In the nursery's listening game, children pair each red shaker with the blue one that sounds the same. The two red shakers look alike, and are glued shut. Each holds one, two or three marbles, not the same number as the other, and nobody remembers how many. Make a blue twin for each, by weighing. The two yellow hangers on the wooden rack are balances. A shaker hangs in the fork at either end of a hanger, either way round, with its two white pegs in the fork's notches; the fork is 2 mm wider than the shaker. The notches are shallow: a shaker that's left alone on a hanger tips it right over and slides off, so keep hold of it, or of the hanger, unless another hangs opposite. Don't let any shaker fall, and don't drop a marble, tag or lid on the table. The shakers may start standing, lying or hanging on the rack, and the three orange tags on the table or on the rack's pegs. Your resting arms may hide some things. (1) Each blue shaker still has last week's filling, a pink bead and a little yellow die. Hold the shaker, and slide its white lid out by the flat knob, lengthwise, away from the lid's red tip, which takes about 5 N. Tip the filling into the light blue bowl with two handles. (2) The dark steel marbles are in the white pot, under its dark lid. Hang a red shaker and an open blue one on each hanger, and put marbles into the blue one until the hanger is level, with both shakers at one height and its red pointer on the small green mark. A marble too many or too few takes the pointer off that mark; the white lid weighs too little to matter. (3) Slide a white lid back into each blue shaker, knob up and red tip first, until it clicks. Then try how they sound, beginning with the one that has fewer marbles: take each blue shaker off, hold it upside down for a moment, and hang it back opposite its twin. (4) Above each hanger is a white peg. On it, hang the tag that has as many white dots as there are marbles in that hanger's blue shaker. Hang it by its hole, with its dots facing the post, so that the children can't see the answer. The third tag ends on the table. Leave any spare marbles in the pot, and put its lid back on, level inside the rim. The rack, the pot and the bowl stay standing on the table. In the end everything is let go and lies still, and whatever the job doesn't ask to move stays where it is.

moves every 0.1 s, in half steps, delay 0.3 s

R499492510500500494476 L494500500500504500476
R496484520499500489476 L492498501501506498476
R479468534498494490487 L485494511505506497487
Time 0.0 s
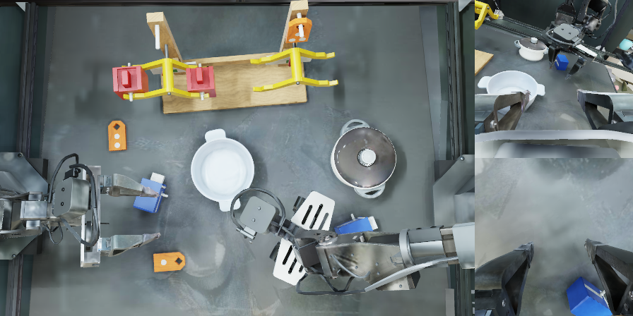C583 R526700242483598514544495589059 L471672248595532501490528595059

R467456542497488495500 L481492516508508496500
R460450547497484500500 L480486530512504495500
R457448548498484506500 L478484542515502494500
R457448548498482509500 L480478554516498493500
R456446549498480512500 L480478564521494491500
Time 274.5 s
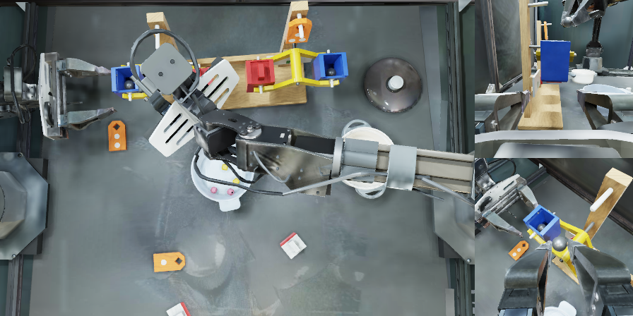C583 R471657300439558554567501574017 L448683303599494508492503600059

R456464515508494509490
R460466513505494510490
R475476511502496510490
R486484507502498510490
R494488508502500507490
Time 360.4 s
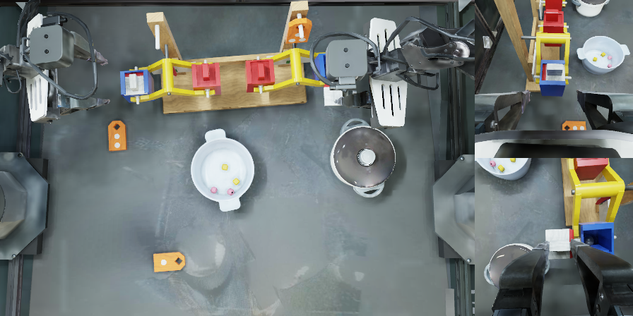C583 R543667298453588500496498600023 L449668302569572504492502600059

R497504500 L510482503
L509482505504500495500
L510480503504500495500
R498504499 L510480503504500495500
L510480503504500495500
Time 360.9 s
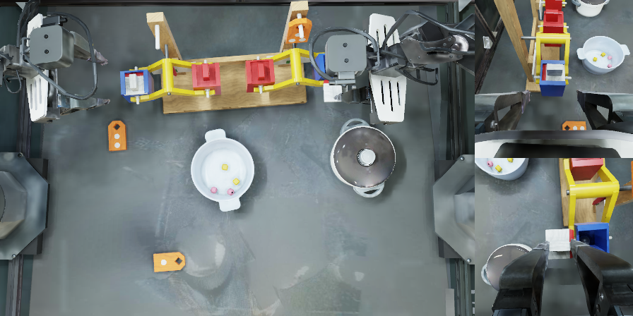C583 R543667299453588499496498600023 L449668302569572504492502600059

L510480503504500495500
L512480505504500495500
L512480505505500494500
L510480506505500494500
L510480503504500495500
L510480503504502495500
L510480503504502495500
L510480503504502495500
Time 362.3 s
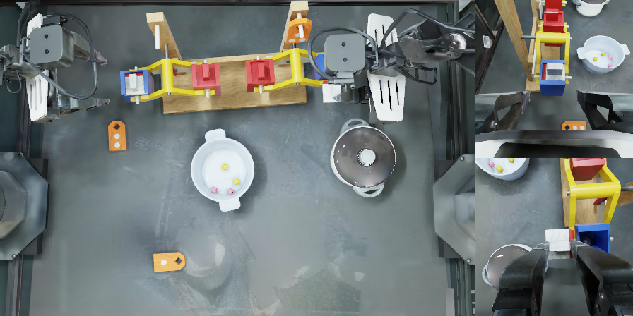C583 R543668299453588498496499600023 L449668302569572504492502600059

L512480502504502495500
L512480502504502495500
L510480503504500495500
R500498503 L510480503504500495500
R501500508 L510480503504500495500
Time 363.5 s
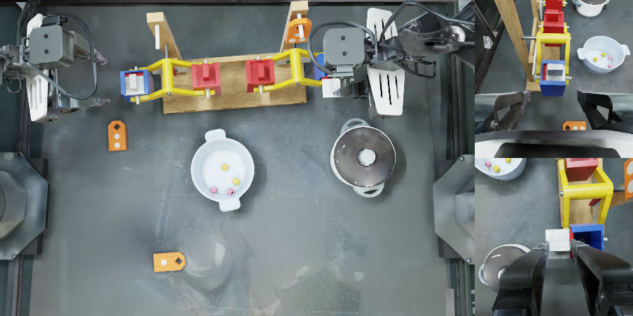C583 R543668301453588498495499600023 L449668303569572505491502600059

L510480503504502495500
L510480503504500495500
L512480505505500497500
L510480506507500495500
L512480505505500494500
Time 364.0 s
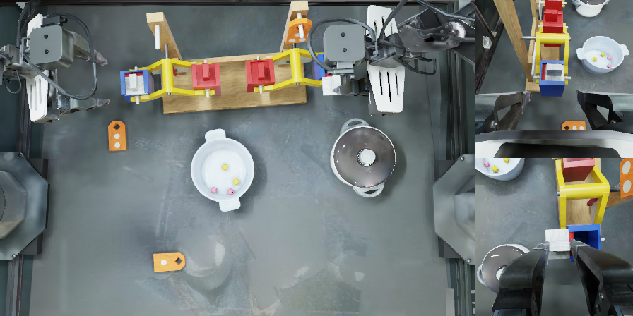C583 R543668302453588498495499600023 L449668302569572504492502600059

L510480503505502494500
L510478503505502494500
L512480502504502495500
L512482502
L510480503504500495500
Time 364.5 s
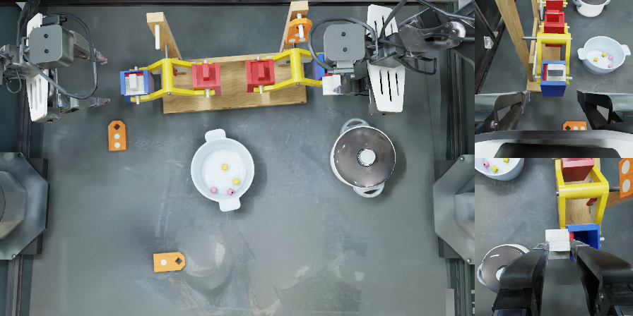C583 R543668302453588498495499600023 L449668303569572505491502600059

R499502507 L510480503504500495500
R498500514502498501490 L510480503504500495500
R499498520 L510480503504500495500
R499498520500500503490 L510480503504500495500
R498500514 L510480503504500495500
R498498512499498502490 L510480503504500495500
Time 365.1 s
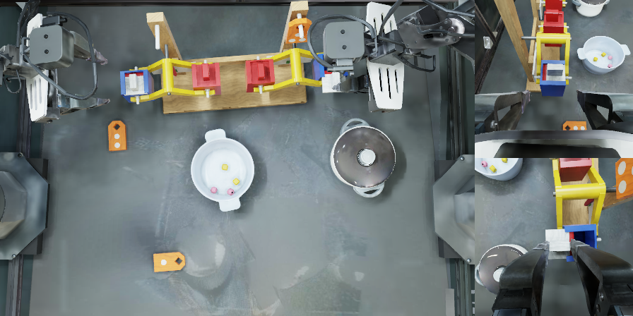C583 R543668304453588499495499600023 L449668303569572505492502600059

R500498513 L510480503504500495500
R500500513499498502490 L510480503504502495500
R501498508 L510480503504502495500
R499498502 L513480503504500495500
L512480505505500494500
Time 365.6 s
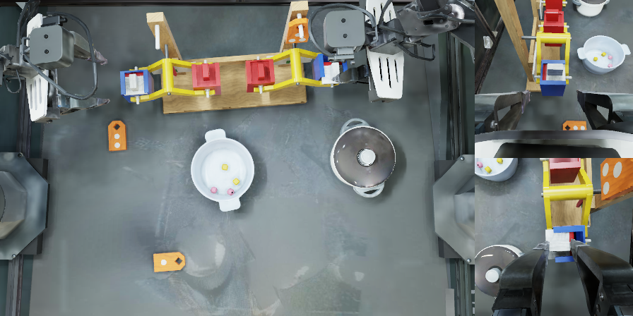C583 R542668307452588498494499600023 L449668303569572505492502600059

L512480505505500494500
L510480503504500495500
L510480503504502495500
L510480503504502495500
L512480505504500495500
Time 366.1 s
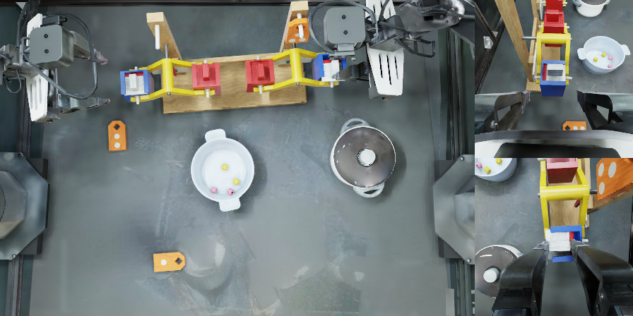C583 R542668308452588497493499600023 L449668303569572505491502600059

L512480505505500494500
L512480505505502494500
L512480502504502495500
L510482503504502495500
L510482503504500495500
L510482503504500495500
R500500500500502500536 L516478500508498499500
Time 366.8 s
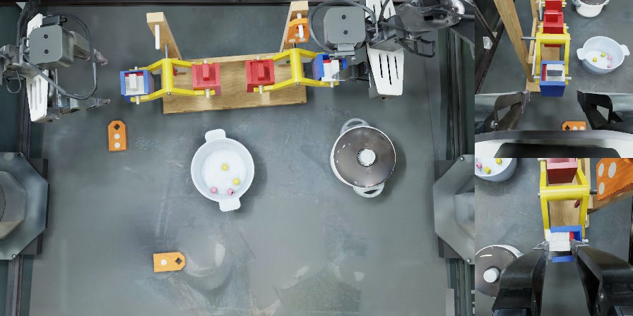C583 R542668308452588497493499600023 L449668302569572504492502600059

R500500500500500500536 L521476497513498503500
R501500498500500500529 L534462487519498503500
R501500498500500500509 L547450482521500500500
R506490500 L558438478519502496500
R511482499 L563432478516504493500
R516472500 L568430476512504492500
R519468503 L569430474508506491500
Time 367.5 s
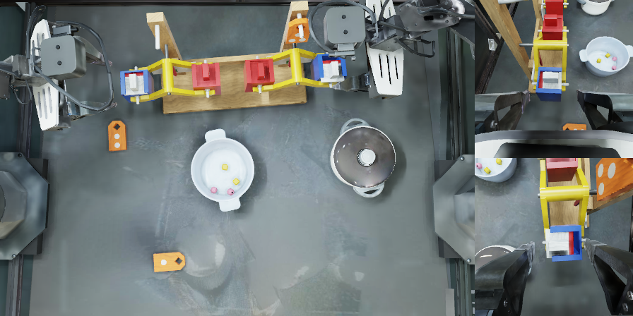C583 R542668308452588497493499600057 L453665300566574512488495599059

R520474504499500507500 L572434474504506493500
R521484502497498513500 L575440477502506494500
R529492503496498520500 L579444478498508496500
R536496501494498526500 L581450479497508497500
R538496501494500532500 L583460489496506499500
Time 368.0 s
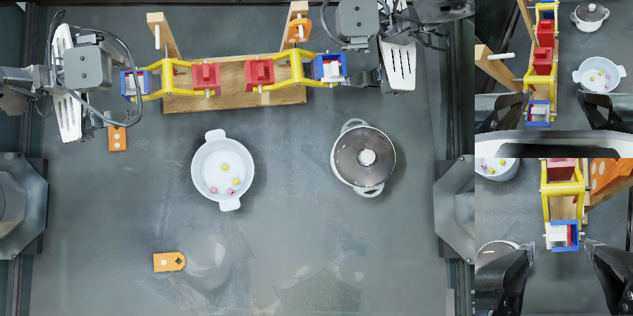C583 R545663309449586496493500600057 L466655295567573514489491599059

R540498500494504535500 L587466493496506502500
R532498496497506529500 L584478506495506503500
R525498495498506524500 L582486512496504505500
R502510491496502515500 L576496522496502505500
R485520490496500507500 L572500527499502504500
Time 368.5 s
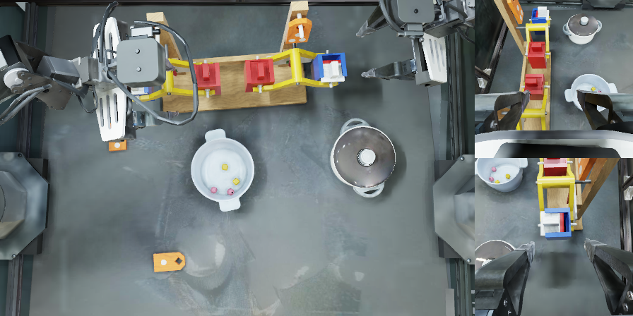C583 R553661311432573496492498600057 L481651294564576508493496600059

R483520489 L564504533499502504500
R490518487 L557504535500500503500
R498514487494498498500 L540494524
R499512489494498498500 L532490524501500498500
R499512489 L531488526
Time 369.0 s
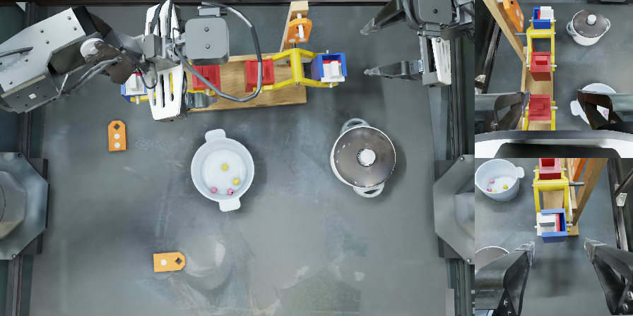C583 R553662312425567498495497600057 L494656300557582504494499600059

R499510489 L529490525503500497500
R499510489 L521480515
R498510490 L523480507504500493500
R498510490 L524482499502500491500
R498510490 L524484499502500491500
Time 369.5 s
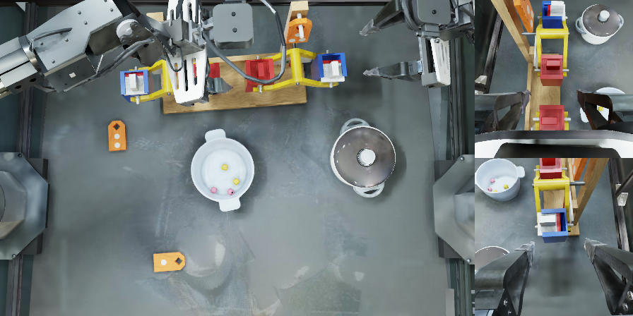C583 R553662312426567498494497600057 L499661306553584504493500600059

R498510490 L523476498505502491500
R498510490 L524476497505502491500
R498510490 L524476497503502490500
R498508490 L524478497503502490500
R498510490 L526478494503502490500
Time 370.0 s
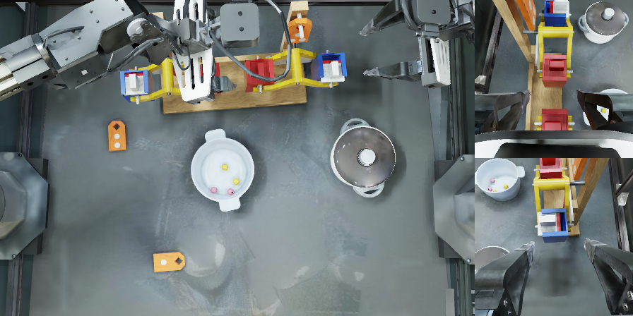C583 R553662312426567498494497600057 L500664307552585504493500600059

R498510490 L522474495505502491500
R498510490 L521472494504502493500
R498510490 L518468491504502493500
R498510490 L518468491504502493500
R498508490 L519466490503502490500
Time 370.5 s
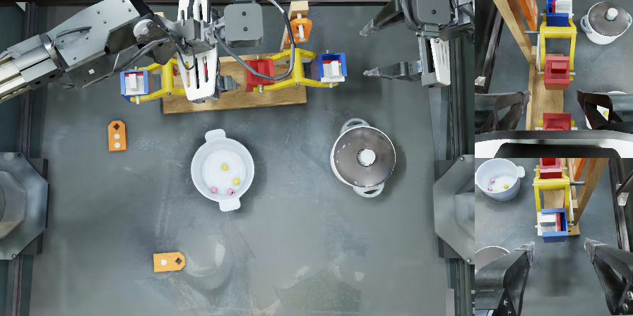C583 R553662312426567498494497600057 L502666308553585504492500600059

R499506492 L519468490503504490500
R501506493 L518468489502502491500
R501504496 L516468490504502493500
R501504496 L516468490504502493500
R501504496 L516468490504504493500
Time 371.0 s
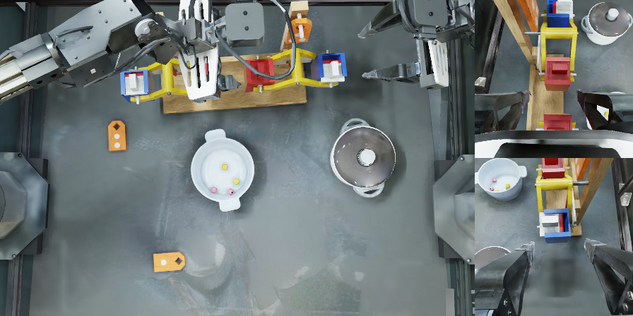C583 R553663311426567497494498600057 L502666308553585504492500600059

R501504496 L518468489503504490500
R501504496 L518466489503502490500
R501504496 L516468490502502491500
L516468490504504493500
L515468489504504493500
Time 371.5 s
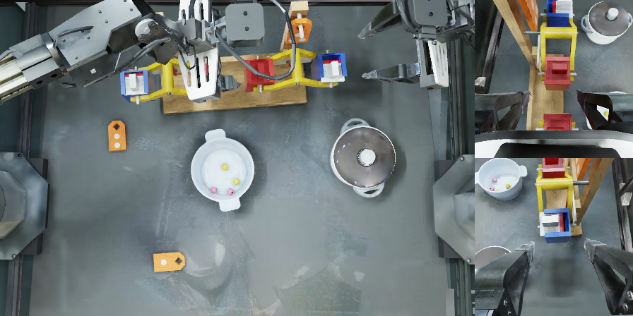C583 R553663311426567496494498600057 L502666308553585504492500600059

L512472492504502493500
L508476494502500494500
L507480495502500494500
L505482497
L505480494502500494500
L510476495501500493500
L510474495502502494500
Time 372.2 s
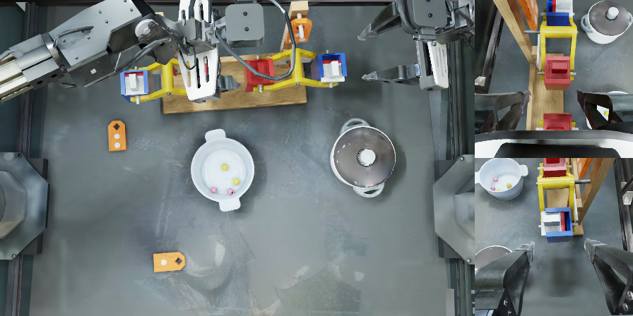C583 R553663311426567496493499600057 L502666308552585504492500600059

L510474495502502494500
L510474498504500493500
L511472496504500493500
L511472496502500491500
L511472496502500491500
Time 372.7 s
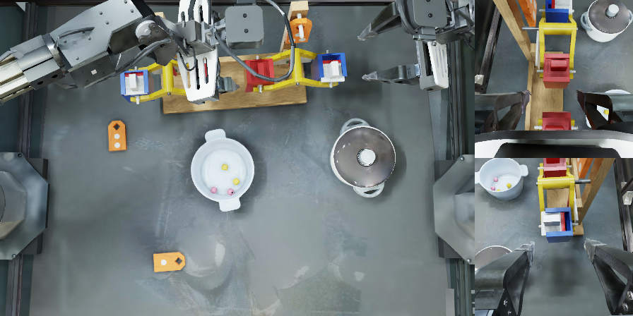C583 R553663311426567496493499600057 L501667308552586504492501600059

L510474495504500493500
L508474496504500493500
L510472495502502494500
L510472495501502493500
L510472495501500493500
L513470498502500491500
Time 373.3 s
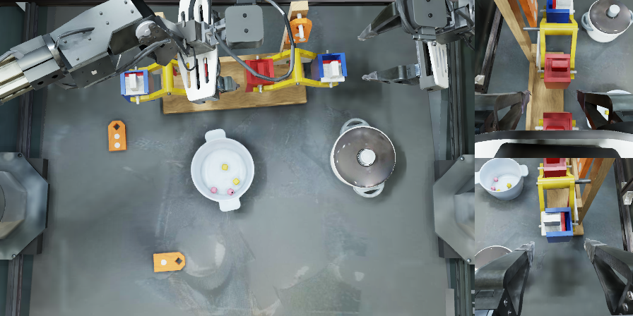C583 R553663310426567496493499600057 L501668308552585504492500600059

L513470498504500493500
R504498501500500503500 L517462496502500488500
R507496501 L519454496500498487500
R509496502499498504500 L521450494500498487500
R509494502 L521448497500498487500
R507500501500500506500 L519454496505502491500
R504502501502502507500 L515462494508506496500
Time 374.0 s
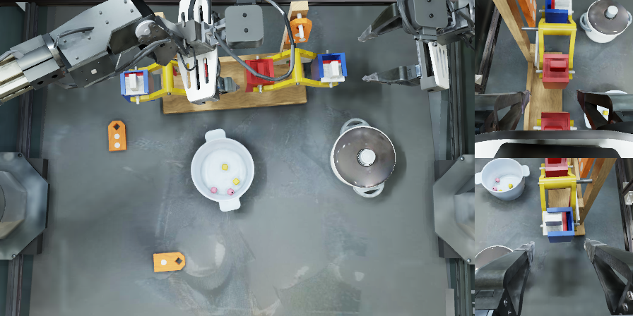C583 R553663310426567495493500600057 L502667307552585503491502600059

R499504502500502506500 L514466493508506496500
R493504502 L515466492505504494500
R489506504 L518468489504504493500
R493506502 L518468489504504493500
R496506499 L518468489504504493500
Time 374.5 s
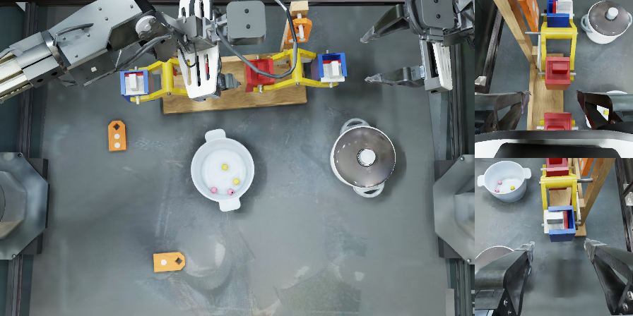C583 R554664310423564495493501600057 L502665308551586504492500600059

R496502499 L519466490503504490500
R496502499 L519468490503504490500
R497502497 L519468490505502491500
L516468490504502493500
L516468490504502493500
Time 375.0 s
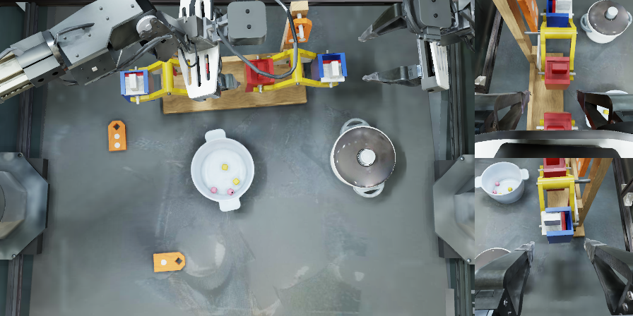C583 R553664310423564495494500600057 L502665308551586503492501600059

L516468490502502491500
L516466490502502491500
L516466490502502491500
L516466490503502490500
L518466491503502490500
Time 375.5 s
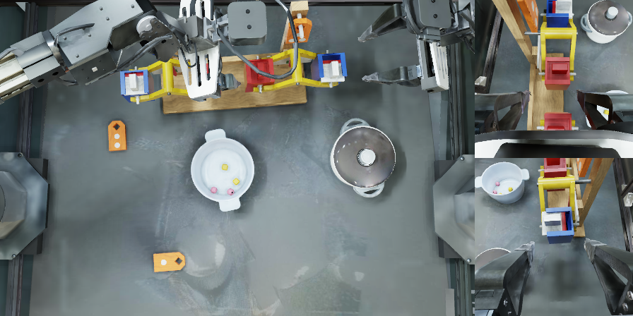C583 R553664310423564495494500600057 L502665308551586504493500600059

L516468490502502491500
L516468490504502493500
L512472492504502493500
L508476494502502494500
L505480497
L504482498501500496500
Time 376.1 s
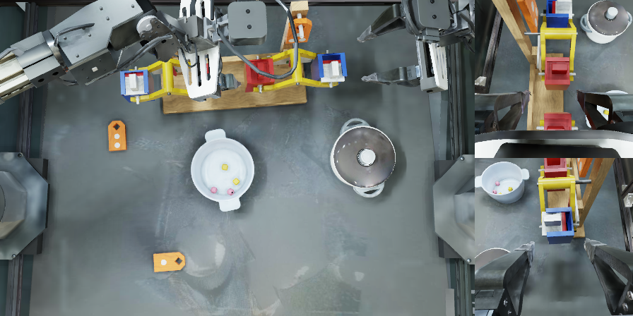C583 R553665310423564495494500600057 L502665308551586504493500600059

L505480497
L507480495502500494500
L508478496502500494500
L508476496502500494500
L510476495502500494500
L510476495502500491500
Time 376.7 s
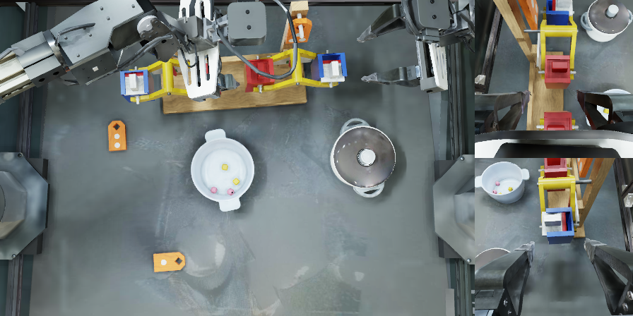C583 R553665310423564495494500600057 L501666308550586503492501600059

L510474495502500491500
L510474495501500493500
L510472495504502493500
L508472496504502493500
L508472496504500493500
L508472496504500493500
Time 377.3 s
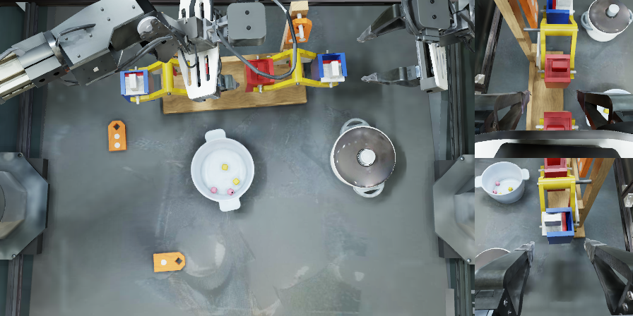C583 R553665310423564495494500600057 L501667308550586503492501600059

L510472495504502493500
L510472495504502493500
L510472495501502493500
L512468492504502493500
L513464490505504491500
L516460487508504491500
L519458490506502490500
L523454491503502490500
L522454490503502490500
L519460490503502490500
L518466489502502491500
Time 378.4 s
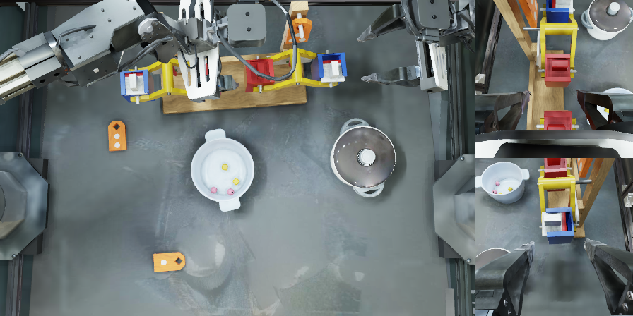C583 R553665310423564495494500600057 L501666308550587504493500600059

L519466490503502490500
L518466489503502490500
L518466489502502491500
L516468487502502491500
L518468489502502491500
L518468489502502491500
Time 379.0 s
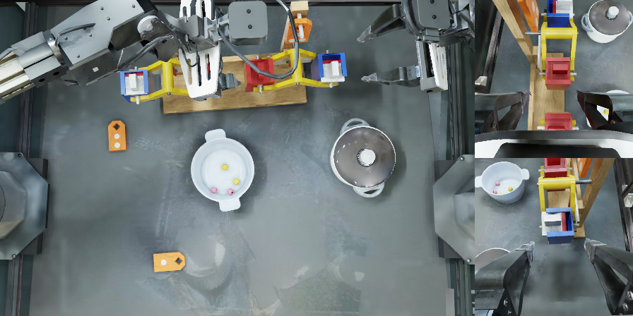C583 R553665310423564495494500600057 L502665308551586504492500600059

L518466489503502490500
L518466489503502490500
L518468489502502491500
L516468487502502491500
L516466487502502491500
L516468490502502491500
L513472490502502491500
L508474494502500494500
L505480497
L503484497501500496500
L504482495
L507480495
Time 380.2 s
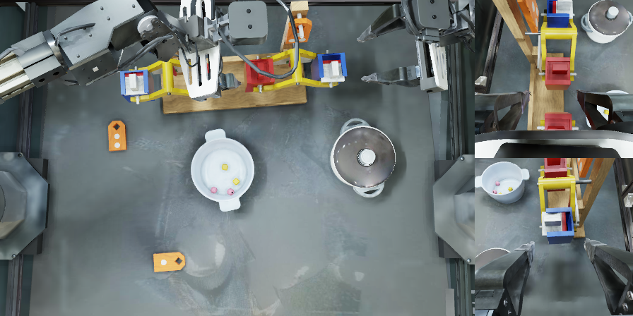C583 R553665310423564495494500600057 L502665308551586504492500600059

L507478495502500494500
L507478495501500493500
L508476496501500493500
L510474495502500494500
L508476496502500494500
L510474495502500494500
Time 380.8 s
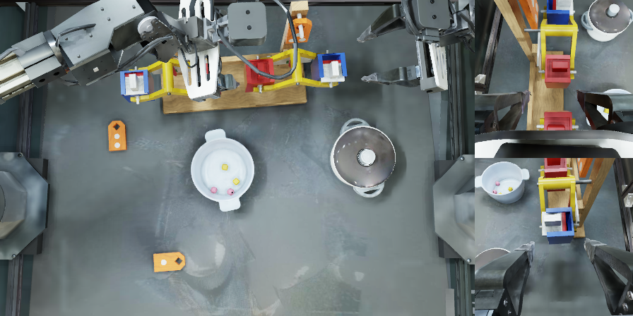C583 R553665310423564495494500600057 L501666308550587504492500600059

L511474493501500493500
L512472495502502491500
L512474495504502493500
L511474496504500493500
L511474496504500493500
L511474493504502493500
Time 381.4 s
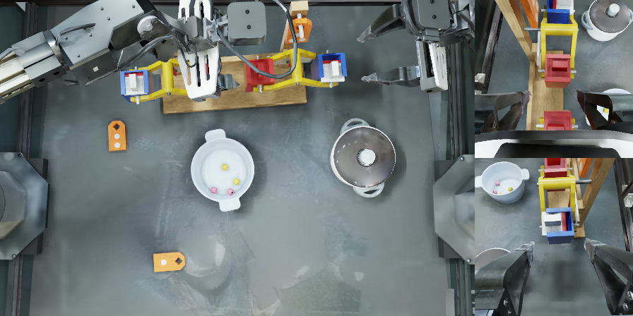C583 R553665310423564495494500600057 L501666308550587503492501600059

L511474493502502494500
L511474493502502494500
R514492502500504500500 L512470492502502491500
R526484501498506499500 L518466491503502490500
R523486501498506499500 L518466491503502490500
R521488502501502498500 L519462490503502490500
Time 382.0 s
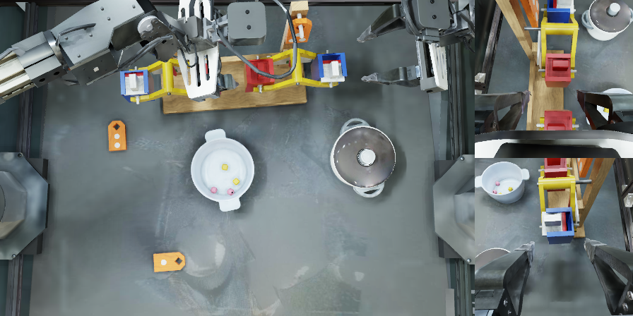C583 R553664310423564495493500600057 L501666308549587503492501600059

R518488500501496498500 L522458490505504488500
R506494502 L522458490505504488500
R495500506 L519460490506504490500
R491504508 L519462490505504491500
R490502505 L519462490505504491500
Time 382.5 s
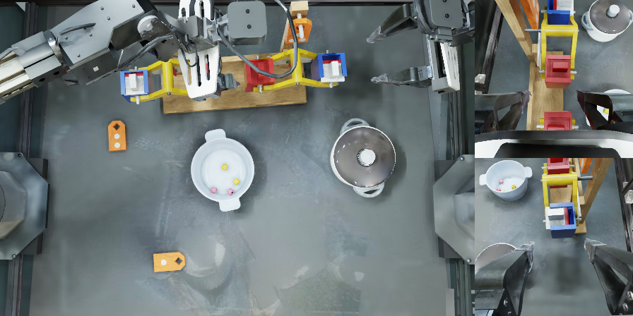C583 R556663309424564494493501600057 L501666308550586503492501600059

R489504504 L518464489503502490500
R486504504 L518466489505502491500
R485506503 L518464489505502491500
R485506503 L515466489502502491500
R490504502 L516466490502502491500
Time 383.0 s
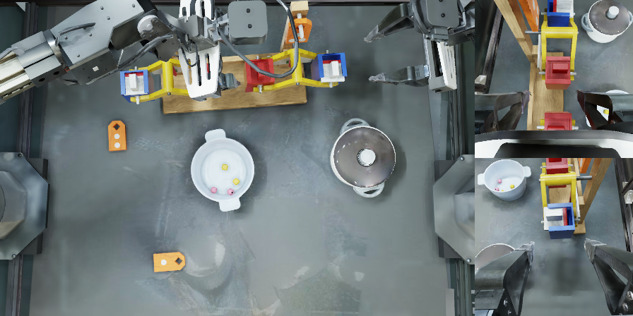C583 R555664310424565495493501600057 L502665308550586504492500600059

R494502500 L516466490503502490500
L516466490503502490500
L516466490503502490500
L515466489502502491500
L513466490504502493500
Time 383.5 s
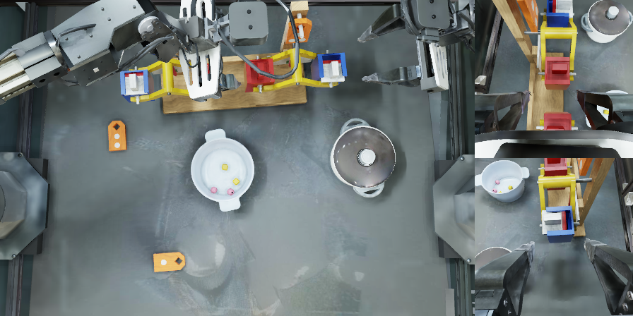C583 R553665310424565495494500600057 L502665308551586504492500600059

L513466490504504493500
L516466490503502490500
L516466490503502490500
L516466490503502490500
L515466489502502491500
L513466490504502493500
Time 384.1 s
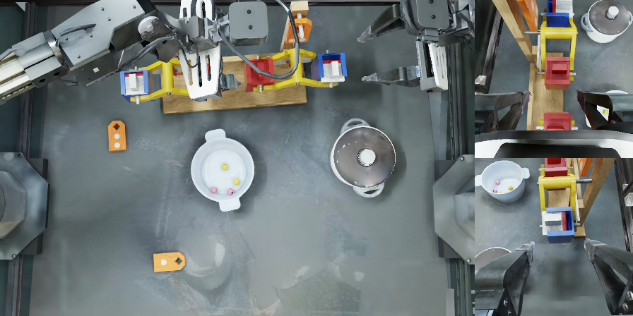C583 R553665310424564495493500600057 L502665308551586504492500600059

L513466490504504493500
L516466490503502490500
L516466490503502490500
L516466490503502490500
L515466489502502491500
L513466490504502493500
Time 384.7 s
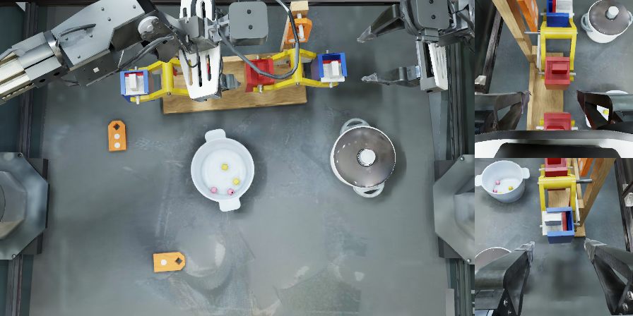C583 R553665310424564495493500600057 L502665308551586504492500600059

R489510501502500501500 L526466488504502493500
R476518501 L539466485504502493500
R467526496 L545478483504504493500
R467528493 L545484483503504490500
R478520495 L534482487503502490500
R485516496 L532480490503502490500
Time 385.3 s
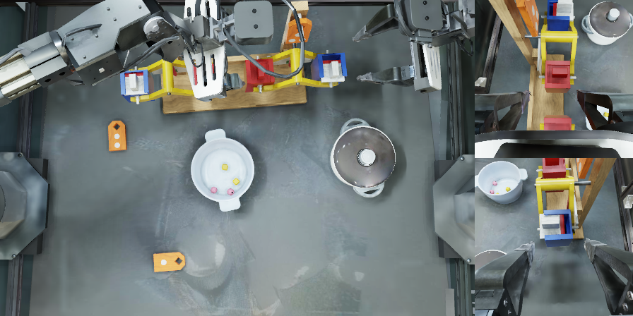C583 R550666311423564496493499600057 L504666308550586504492500600059

R488514495 L532482490503502490500
R488512495 L532484490502502491500
R488510495 L529480491502502491500
R491510495 L527476489503502490500
R491508495 L527474489503502490500
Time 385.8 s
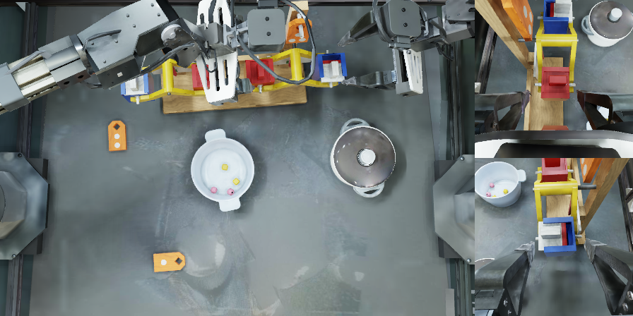C583 R546670311423564496493499600057 L508670308550587504492500600059

R491508495 L527478489503502490500
R491510495 L527478489503502490500
R495508496 L525472489503502490500
R498504496 L520468488502502491500
R500504494 L519466487502502491500
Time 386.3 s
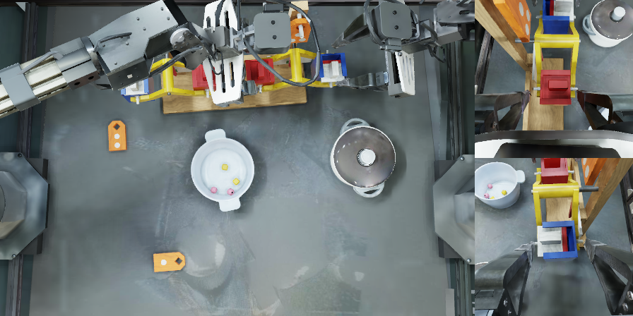C583 R544671310423564496494499600057 L510673308550586504492500600059

R500502494 L519466487502502491500
R501502496 L519464487502502491500
R501502496 L519464487503502490500
R501502496 L520462488503502490500
R501502496 L519464487503502490500
R500502497 L518464489502502491500
R500502497 L518464489502502491500
L519464487502502491500
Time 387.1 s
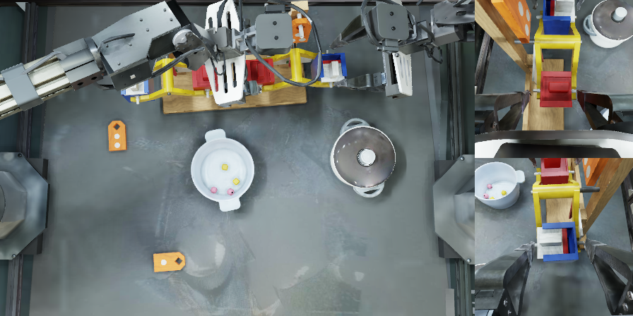C583 R543672310423564496494499600057 L510673308550586504492500600059

L519464487503502490500
L519464487503502490500
L518464489502502491500
L518464489502502491500
L518466489502502491500
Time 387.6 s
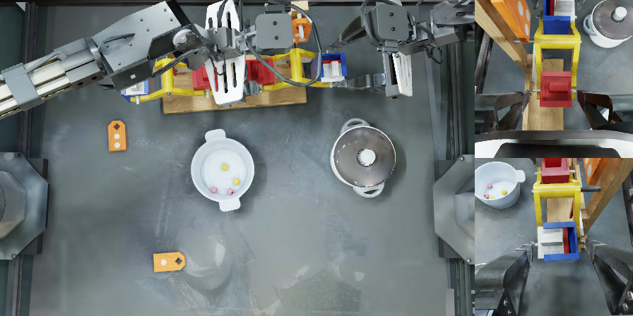C583 R543672310423564496493499600057 L510673308550586504492500600059

L518466489502502491500
L518466489502502491500
L518464489503502490500
L500500500500500500500
hold
L503492497
L505478497
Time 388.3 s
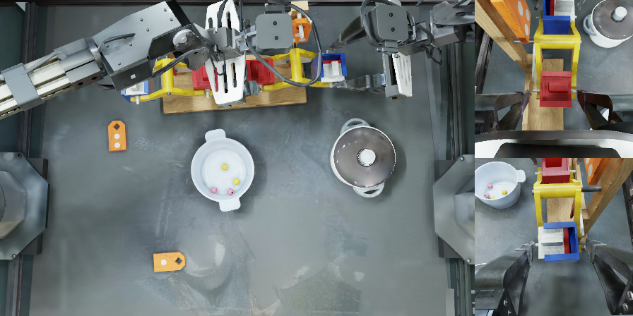C583 R543672310423564496493499600057 L510674308550587504492500600059

L508476496502500494500
L508476496502500494500
L508476496502502494500
L508476496502500494500
L508476496502500494500
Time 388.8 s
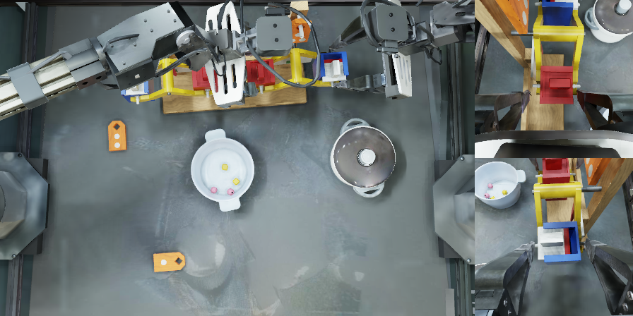C583 R543672310423564495493499600057 L509676308548588503492501600059

L510476495502500494500
L510476495502500494500
L510470495502500494500
L511464493501502493500
L514460493502502494500
L518454494504502493500
L522452493505502491500
L525456489506504492500
L523460488505504494500
L523462485504504493500
